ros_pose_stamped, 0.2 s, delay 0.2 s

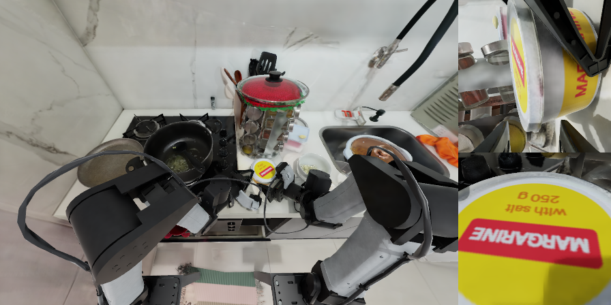R 339 -165 12, 67 65 -36, 69 -72 -1, 93. L 329 -88 54, 67 -70 -25, -17 18 -97, 34. Camera 59 -3 554, 60 -2 -80, -1 -100 1
right_pose: {position: {x: 0.3391, y: -0.1645, z: 0.0122}, orientation: {x: -0.765, y: -0.307, z: -0.523, w: 0.215}}
right_gripper: {position: 0.0929}
left_pose: {position: {x: 0.3290, y: -0.0877, z: 0.0542}, orientation: {x: -0.294, y: 0.733, z: -0.569, w: 0.230}}
left_gripper: {position: 0.0344}

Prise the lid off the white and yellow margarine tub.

right_gripper: {position: 0.0854}
left_pose: {position: {x: 0.3205, y: -0.0962, z: 0.0529}, orientation: {x: -0.277, y: 0.740, z: -0.573, w: 0.219}}
left_gripper: {position: 0.0340}
